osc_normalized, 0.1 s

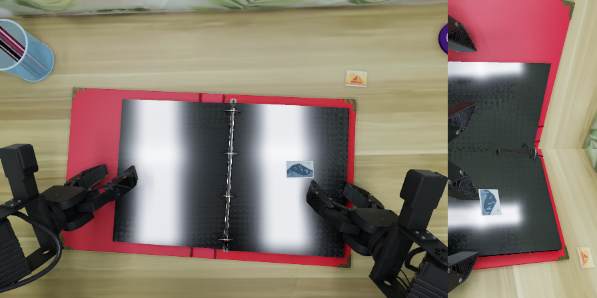R 274 -177 38, 46 31 -83, -6 -93 -37, 72. L 306 221 32, 44 -40 -81, -5 -91 42, 70. Camera 308 -8 720, 6 4 -100, 0 -100 -4

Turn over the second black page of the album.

[-0.001, -0.007, 0.013, 0.049, -0.006, 0.000, -0.30, 0.000, 0.002, 0.000, 0.000, 0.000, 0.000, -0.30]
